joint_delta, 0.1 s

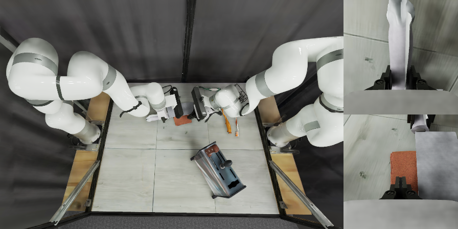R joints 1 19 -13 46 120 25 -139, 106 -43 42, -15 65 -74, 98 22 0, 0. L joints 17 12 -3 38 -4 19 6, 114 115 35, 3 -11 -99, 98 21 0, 27. Camera -276 66 880, 43 0 -90, 1 -100 0

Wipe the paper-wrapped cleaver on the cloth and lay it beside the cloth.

R503533502522519506488500 L494536504535507503493473
